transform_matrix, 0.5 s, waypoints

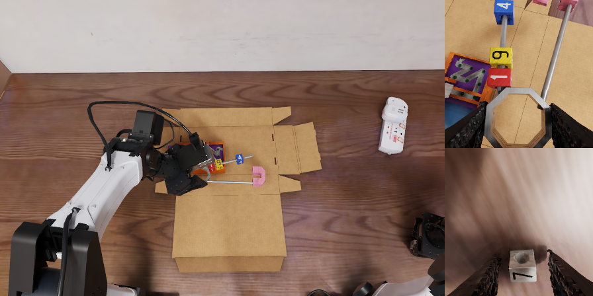R 155 -445 18, 0 1 -100, -93 36 0, 41. L 307 104 125, 17 -62 -77, -96 -29 2, 52. Camera -13 41 818, 50 1 -87, 0 -100 -1
right matrix: -0.362 -0.932 -0.001 0.155 -0.932 0.362 0.006 -0.445 -0.005 0.003 -1.000 0.018; gripper: 0.041
left matrix: 0.235 -0.957 0.171 0.307 -0.733 -0.289 -0.616 0.104 0.639 0.019 -0.769 0.125; gripper: 0.052

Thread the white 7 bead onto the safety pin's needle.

right matrix: -0.347 -0.938 -0.006 0.156 -0.938 0.347 0.019 -0.444 -0.015 0.013 -1.000 0.015; gripper: 0.037
left gripper: 0.011
